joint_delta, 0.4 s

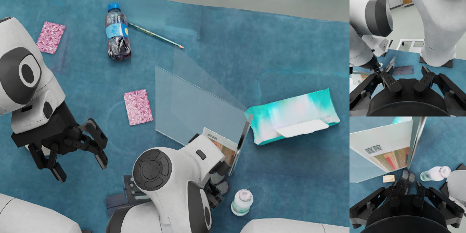R joints -3 -70 99 -170 73 119 15, 176 -79 61, 19 -31 -93, -70 -71 9, 52. L joints -12 -31 19 -170 -16 102 134, 151 170 180, -56 -43 -71, -29 90 -33, 85. Camera -113 -34 1219, 35 3 -93, 8 -100 0

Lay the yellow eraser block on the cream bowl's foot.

R491486527506548556418499 L525535498535560567474501
